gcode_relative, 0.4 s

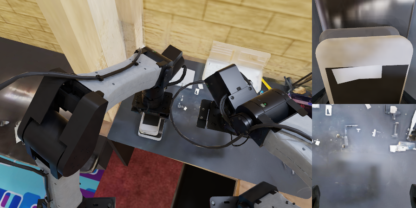R 215 -169 128, 35 -10 -93, -25 -97 2, 98. L 276 20 34, -4 3 -100, -25 -97 -2, 60. Camera 0 15 703, 42 -1 -91, -2 -100 0

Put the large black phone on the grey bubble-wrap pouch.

T2 G91 G1 X-4.2 Y3.4 Z1.6 A0.6 B1.0 C0.0 S19.6
